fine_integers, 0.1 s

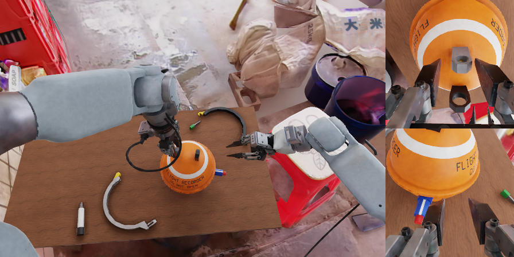R 457 -118 596, 16 81 -56, 98 -5 20, 29. L 443 57 656, -6 -15 -99, 97 -26 -2, 38. Camera 103 31 1381, 50 -4 -87, -8 -100 0
45693,-11833,59609,-16492,-17511,-10747,2896,44345,5722,65567,24145,18622,-2101,3832

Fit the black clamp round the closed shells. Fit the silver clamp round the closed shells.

47242,-12435,59251,-15655,-19385,-10986,3000,44476,7293,68412,23363,19464,-1750,2998
